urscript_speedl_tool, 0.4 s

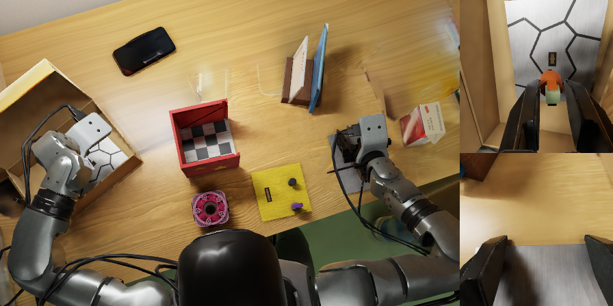R 268 929 230, -13 64 75, 98 -1 18, 61. L -293 864 153, -5 99 10, 72 10 -69, 17. Camera 942, 0 98 19, 100 0 0

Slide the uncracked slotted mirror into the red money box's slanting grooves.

speedl(in_tool([-0.028, 0.014, -0.033, -0.22, 0.01, 0.18]), a=5) # right
rq_move(63) # right
speedl(in_tool([0.000, 0.000, 0.000, 0.00, 0.00, 0.00]), a=5) # left
rq_move(255) # left
